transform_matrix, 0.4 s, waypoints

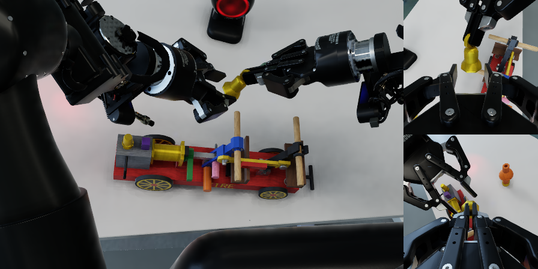R 385 -21 265, 18 74 -65, 83 -47 -30, 6. L 380 20 234, 19 -75 -64, -97 -25 0, 45. Camera 3 197 883, 41 -18 -89, -9 -98 16
right matrix: 0.526 0.831 0.181 0.385 0.484 -0.467 0.740 -0.021 0.699 -0.302 -0.648 0.265; gripper: 0.006
left matrix: 0.160 -0.969 0.186 0.380 -0.620 -0.245 -0.745 0.020 0.768 0.004 -0.641 0.234; gripper: 0.045

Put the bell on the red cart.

right matrix: 0.528 0.830 0.180 0.385 0.484 -0.468 0.739 -0.020 0.698 -0.303 -0.649 0.265; gripper: 0.000
left matrix: 0.161 -0.970 0.184 0.382 -0.622 -0.244 -0.744 0.008 0.766 0.005 -0.643 0.222; gripper: 0.001
